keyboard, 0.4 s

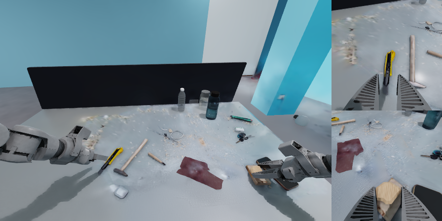R 431 567 398, -41 79 46, 75 1 66, 66. L -318 515 437, 13 82 56, 97 1 -24, 49. Base. Camera 607, 0 51 86, 100 1 0

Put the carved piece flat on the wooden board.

R> f3 w1 x5
